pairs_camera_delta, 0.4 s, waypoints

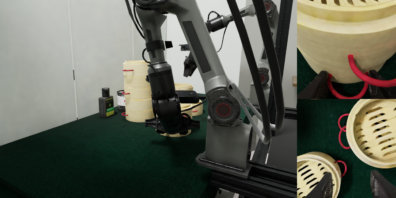R 199 -127 1097, -28 89 36, 52 -17 83, 42. L 81 101 723, 13 37 92, 99 2 -15, 43. Camera 289, 0 -98 -22

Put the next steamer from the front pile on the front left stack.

R: position x=+42 y=-22 z=+101 rotation rx=+4.1 ry=+8.4 rz=+5.6 grip=+1 | L: position x=+0 y=+2 z=-1 rotation rx=-0.7 ry=-0.1 rz=+0.6 grip=-43
